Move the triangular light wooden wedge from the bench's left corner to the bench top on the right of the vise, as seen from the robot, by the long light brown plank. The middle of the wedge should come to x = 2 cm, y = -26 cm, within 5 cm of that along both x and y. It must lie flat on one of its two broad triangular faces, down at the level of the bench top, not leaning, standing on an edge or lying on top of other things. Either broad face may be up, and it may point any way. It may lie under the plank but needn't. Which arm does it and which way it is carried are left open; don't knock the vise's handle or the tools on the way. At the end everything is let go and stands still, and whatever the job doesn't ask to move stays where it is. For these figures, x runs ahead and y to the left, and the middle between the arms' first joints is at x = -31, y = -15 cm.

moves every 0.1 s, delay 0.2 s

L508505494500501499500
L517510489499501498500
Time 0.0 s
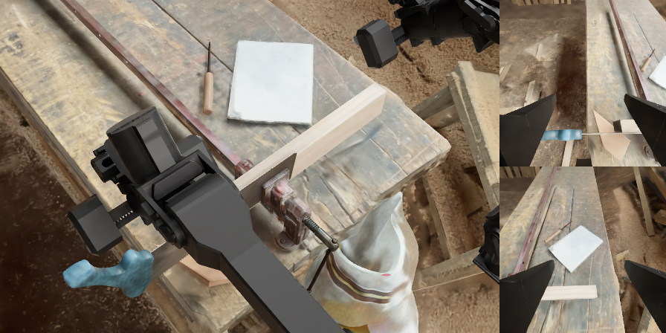C554 R548660435455563563580497561087 L455664363453566559578499563086

L526518483499502497500
L531522480499503497500
L533527480499503496500
L533528481499503496500
L528530486499504496500
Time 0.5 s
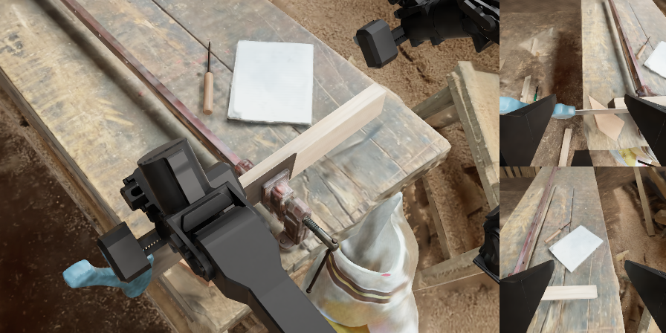C554 R548660435455563563579497561087 L466671356458569559580497560086

L524530490499504497500
L522535494500505496500
L521539496500505496500
L519545499500506496500
L519546503500507496500
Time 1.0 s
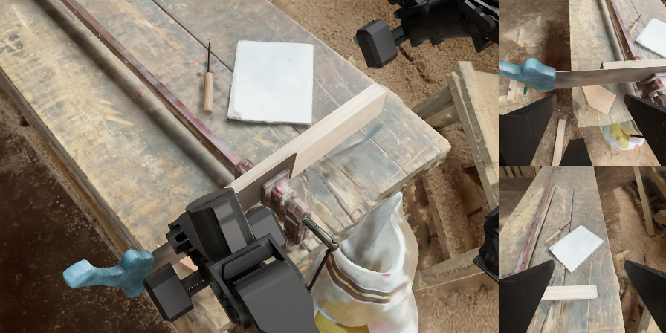C554 R548660435454563563579497561087 L480687350467572561584493555086

L515542504500505496500
L512535504501504497500
L508525504501503498500
L506518503500503498500
L504508501
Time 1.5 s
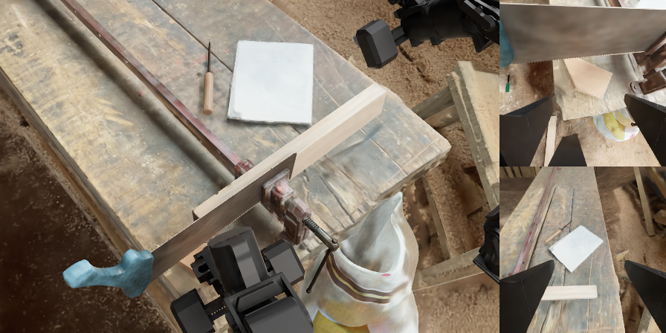C554 R548660435454563563579497561087 L488707350476574563587487547086

L501503500
hold
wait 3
L499504505
L498508509
L497514512
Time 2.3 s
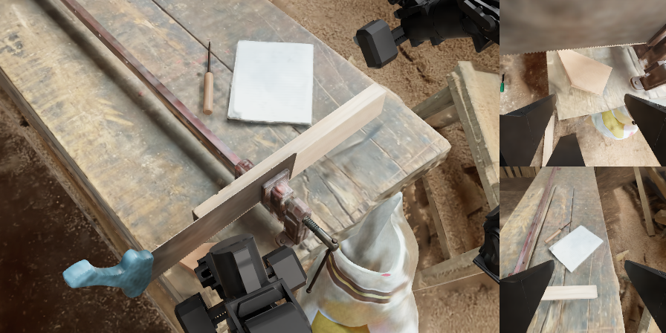C554 R548660435454563563579497561087 L489711351479574564588486546086

L498519513500500500500
L497518514
L496515514
L496513511
L496512509
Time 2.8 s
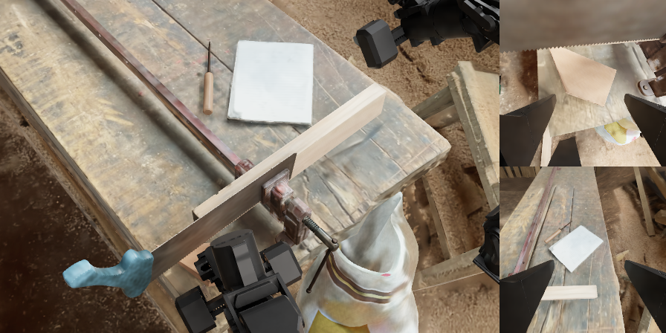C554 R548660435454563563579497561087 L488718357479574564588486545086

L497508507
L498506505
L500504501
hold
L500501500500499500460
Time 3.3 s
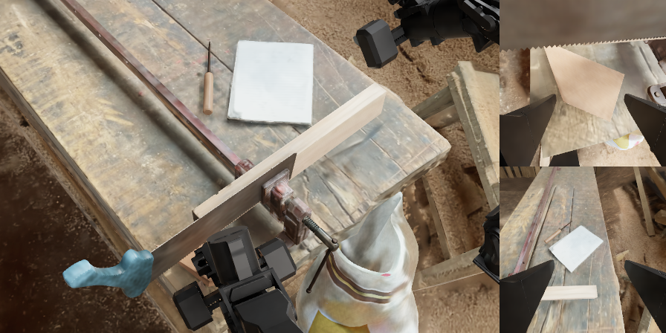C554 R548660435454563563579497561087 L486723361479574564588486545086

L500500500500499500460
L500500500500500500460
L500500500500500500460
L500500500500500500460
L500500500500500500460
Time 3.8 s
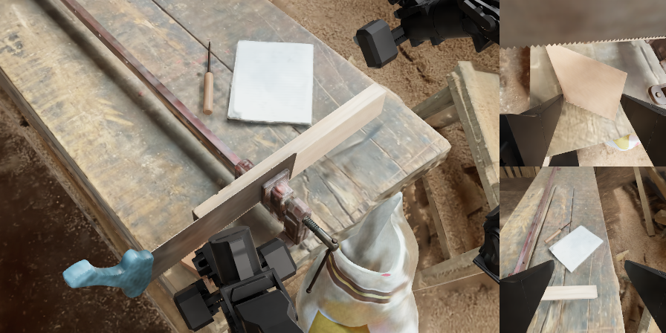C554 R548660435454563563579497561087 L486723360478574564588486546068

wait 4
L505496497
L510493495499501499490
L516489490497501497490
L520485487496502496490
L527481483495502495490
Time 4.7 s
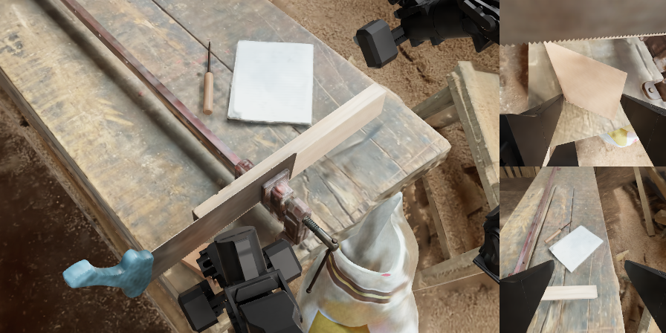C554 R548660435454563563579497561087 L489721359480575563588486545068

L531479480495503495490
L537473479495504494490
L540469479494504493490
L539467484494505494490
L535467489495506495490
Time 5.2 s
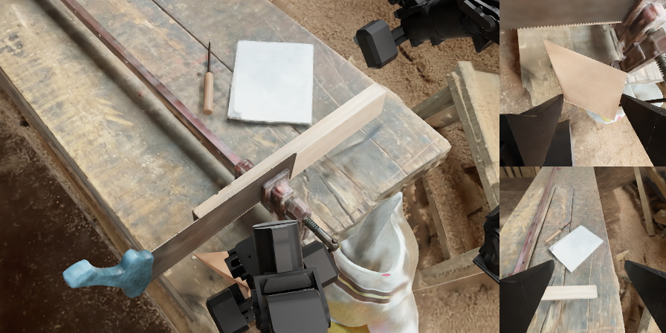C554 R548660435454563563579497561087 L504710350490582557589482542068

L532468497496507496490
L532467503497507496490
L533469509498506498490
L535471514498505499490
L536475519498503500490
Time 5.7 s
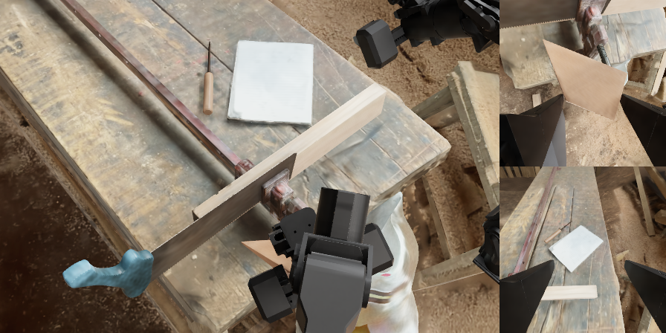C554 R548660435454563563579497561087 L521693348501586551592479534067

L537478522499501501490
L534486523499499503490
L532491524499497504490
L528498524499496504490
L524503523500495503490
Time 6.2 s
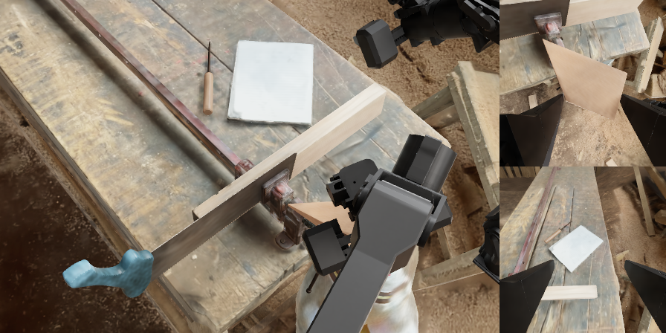C554 R548660435454563563579497561087 L539683358500587549593482532067

L519510523499494503490
L517514523498493502490
L512521525498492501490
L510527527498492500490
L503531531499492500490
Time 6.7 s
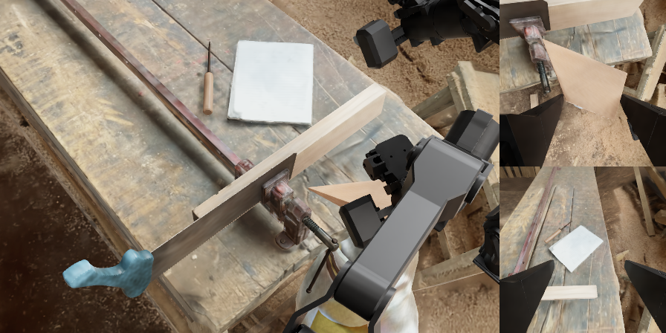C554 R548660435454563563579497561087 L549688369490588546590488541067

L499532534500492500490
L492533537501494501490
L488531540502495501490
L485527539503496501490
L484523537503497502490
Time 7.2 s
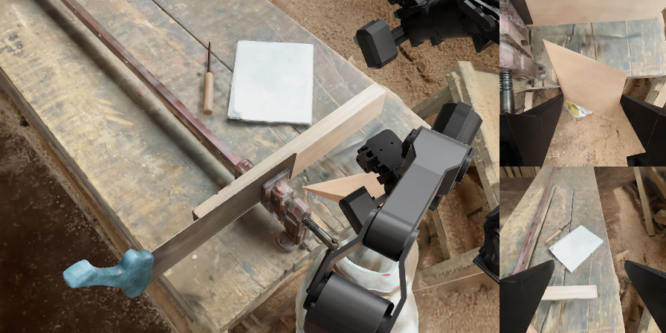C554 R548660435454563563579497561087 L549704385484588544584489553067

L487516531503498502490
L488514526503498502490
L491509519
L493508514
L497506508
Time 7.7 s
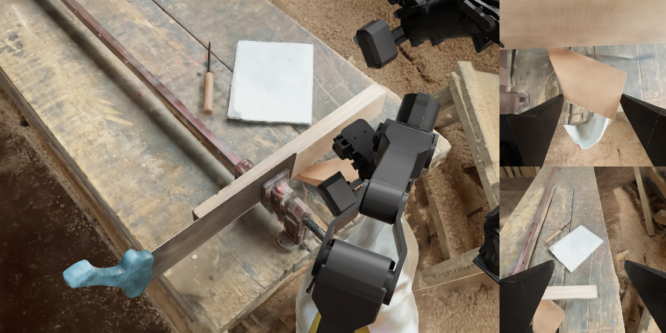C554 R548660435454563563579497561087 L542714401480586547582489556067

L500509503
L501509500
L500510500
L500509500
L500509500
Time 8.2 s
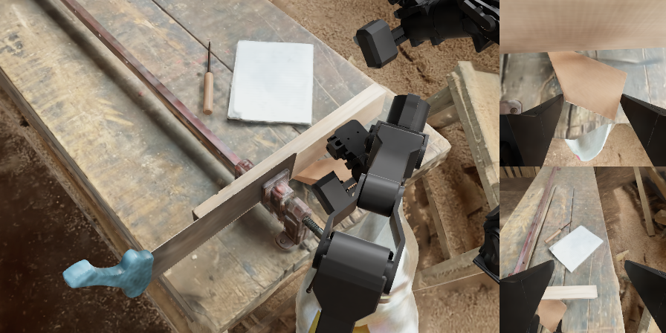C554 R548660435454563563579497561087 L540718403479585548582489556067

L500510500
L500510500
L501506499
L500503499
hold
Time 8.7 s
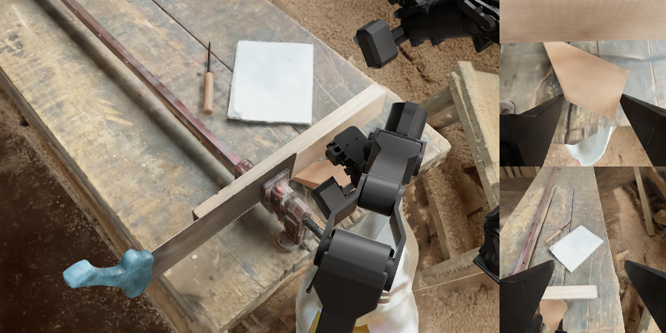C554 R548660435454563563579497561087 L540722403479585548582488556067

hold
hold
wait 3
L501500501501500500519
L500500501501500500519
L500500500500500500518
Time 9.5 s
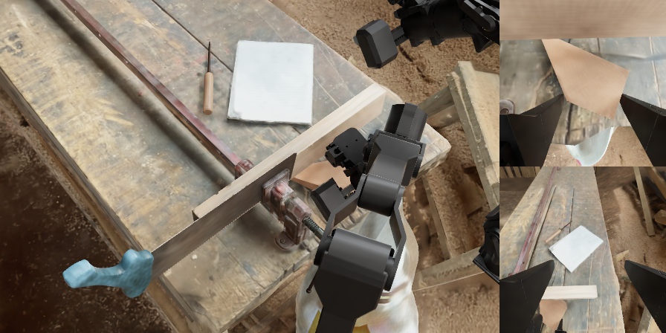C554 R548660435454563563579497561087 L540722403479585548582489556067

hold
hold
hold
hold
hold
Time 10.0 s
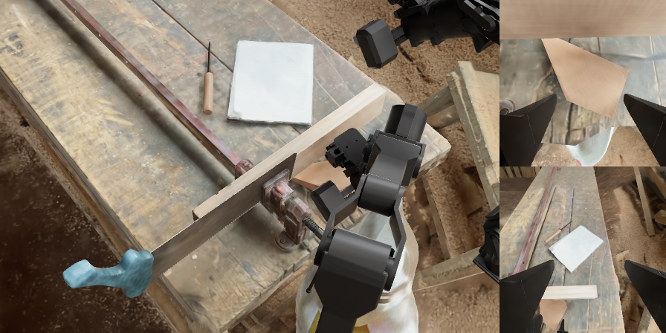C554 R548660435454563563579497561087 L540722403479585548582489556085

L501493498
L502486495
L503476491
L503470488
L503467486
L503465487
L502470489
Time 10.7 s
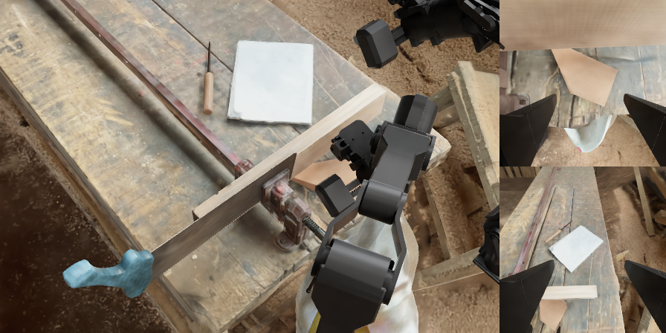C554 R548660435454563563579497561087 L541712400479585548582489556085

L500476491
L500487495
L500496498
hold
hold
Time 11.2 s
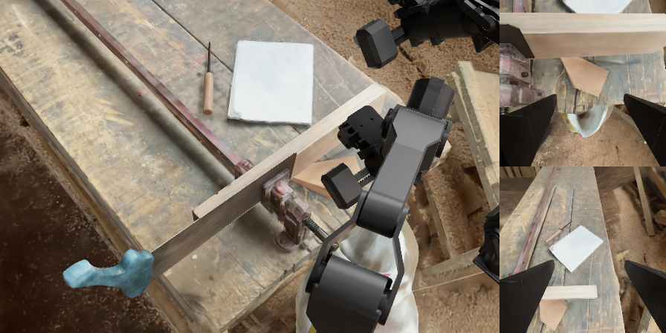C554 R548660435454563563579497561087 L542701396479585548582489556085

hold
hold
hold
hold
hold
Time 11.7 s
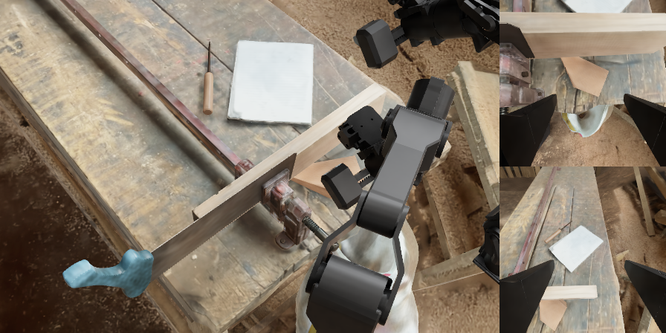C554 R548660435454563563579497561087 L542701396479585548582489556085

hold
hold
hold
hold
hold
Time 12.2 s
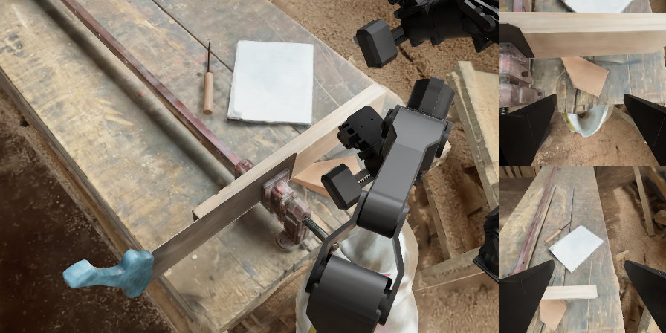C554 R548660435454563563579497561087 L542701396479585548582489556085

hold
hold
hold
hold
hold
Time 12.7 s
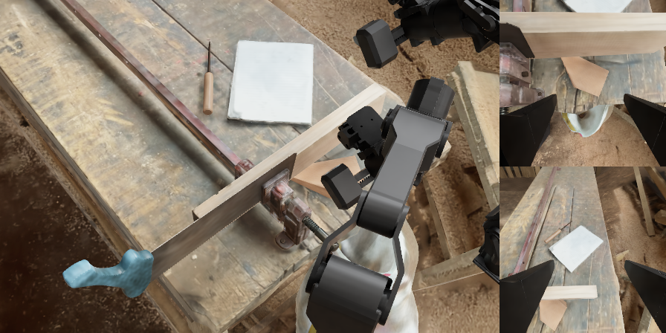C554 R548660435454563563579497561087 L542701396479585548582489556085

done
